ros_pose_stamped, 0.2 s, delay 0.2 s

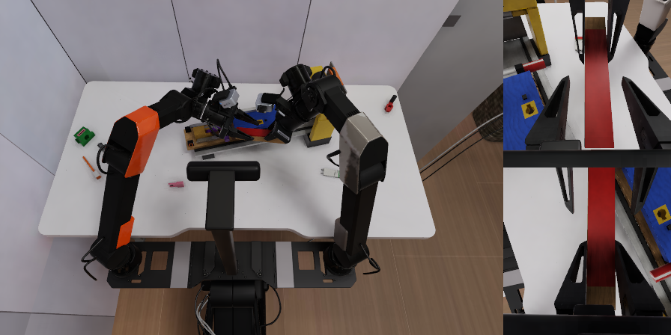R 300 -103 175, 7 53 -85, 96 -26 -8, 26. L 313 -58 175, -27 -92 -29, -96 26 10, 53. Camera -178 -37 896, 46 -2 -89, -1 -100 2
right_pose: {position: {x: 0.3003, y: -0.1029, z: 0.1746}, orientation: {x: -0.769, y: -0.575, z: -0.194, w: 0.199}}
right_gripper: {position: 0.0258}
left_pose: {position: {x: 0.3129, y: -0.0580, z: 0.1755}, orientation: {x: 0.514, y: -0.618, z: 0.329, w: 0.495}}
left_gripper: {position: 0.0530}

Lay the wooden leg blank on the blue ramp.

right_pose: {position: {x: 0.3002, y: -0.1026, z: 0.1744}, orientation: {x: -0.769, y: -0.576, z: -0.193, w: 0.200}}
right_gripper: {position: 0.0000}
left_pose: {position: {x: 0.3088, y: -0.0684, z: 0.1725}, orientation: {x: 0.511, y: -0.620, z: 0.331, w: 0.495}}
left_gripper: {position: 0.0523}
